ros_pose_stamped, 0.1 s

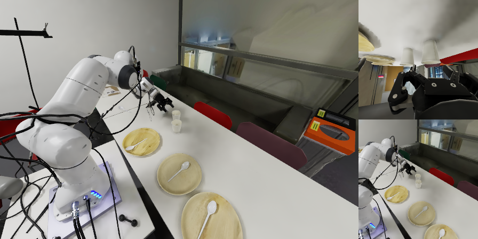R 624 257 108, 32 -76 -56, 92 38 1, 88. Camera 152 -455 681, 49 62 -62, 80 -60 2
pose: {position: {x: 0.6242, y: 0.2572, z: 0.1081}, orientation: {x: 0.491, y: 0.734, z: -0.258, w: 0.392}}
gripper: {position: 0.0877}

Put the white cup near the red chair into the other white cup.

pose: {position: {x: 0.6404, y: 0.2551, z: 0.0730}, orientation: {x: 0.488, y: 0.736, z: -0.259, w: 0.391}}
gripper: {position: 0.0884}
